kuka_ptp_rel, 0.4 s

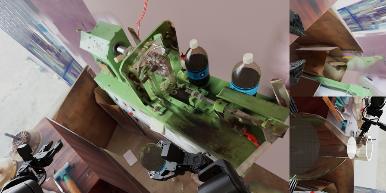R joints -23 -20 53 -99 -6 20 54, 289 172 180, -20 87 -44, 97 22 -1, 86. L joints 36 12 58 -88 29 15 -24, 141 732 105, 70 48 -52, 57 -82 1, 48. Camera 210 -136 961, 34 49 -80, 49 -82 -30

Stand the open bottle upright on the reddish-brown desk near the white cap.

R: GRIP(45.2)
L: PTP_REL {A1 11.74, A2 2.31, A3 -3.60, A4 -12.44, A5 2.87, A6 -3.11, A7 -10.39}
L: GRIP(49.3)
